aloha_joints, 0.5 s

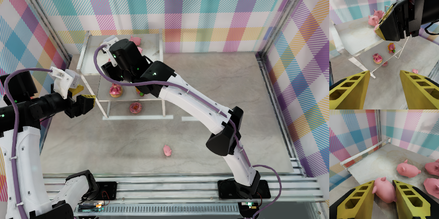R joints 57 126 140 -40 14 5, 370 184 350, 67 60 -43, 67 -74 1, 35. L joints 17 58 74 -63 46 37, 258 260 332, 67 -54 -51, -62 -78 1, 58. Camera -107 1 854, 50 1 -87, -1 -100 -1
[0.299, 1.007, 1.292, -1.091, 0.800, 0.642, 0.62, 1.003, 2.196, 2.441, -0.690, 0.240, 0.095, 0.37]

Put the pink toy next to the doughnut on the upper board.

[0.299, 1.007, 1.292, -1.092, 0.800, 0.642, 0.63, 1.007, 2.205, 2.447, -0.668, 0.251, 0.098, 0.35]
